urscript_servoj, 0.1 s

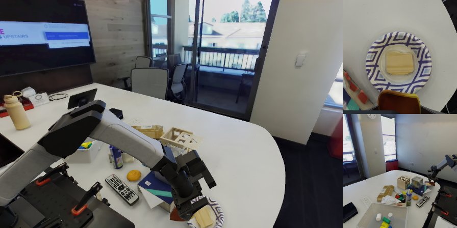R joints -49 143 99 -21 0 -1, 340 -386 89, 29 -32 -90, -74 -67 0, 65. Camera -14 -529 654, 79 43 -44, 48 -88 0
servoj([-0.8496, 2.4884, 1.7329, -0.3696, -0.0075, -0.0152])
rq_move(30)

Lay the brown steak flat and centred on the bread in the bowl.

servoj([-0.8524, 2.4972, 1.7722, -0.3719, -0.0039, -0.0007])
rq_move(73)
